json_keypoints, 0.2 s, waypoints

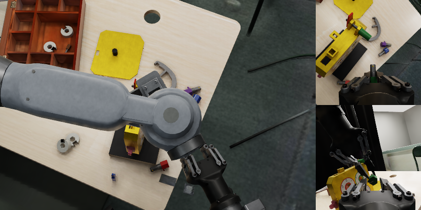R 408 100 150, 65 76 -1, 72 -63 -28, 31. L 421 117 154, 35 4 -93, 74 -62 25, 14. Camera 108 33 1015, 35 15 -92, 40 -92 0
{"right": {"points": [329.6, 9.0, 151.7, 389.4, 116.0, 157.6, 426.6, 83.7, 143.0]}, "left": {"points": [378.3, 112.6, 265.9, 433.2, 106.5, 158.1, 408.1, 127.7, 149.4]}}

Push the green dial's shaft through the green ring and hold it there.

{"right": {"points": [329.7, 10.5, 150.6, 400.8, 107.6, 151.6, 415.3, 95.0, 146.0]}, "left": {"points": [378.4, 113.0, 265.9, 428.1, 111.2, 156.2, 413.3, 123.7, 151.1]}}
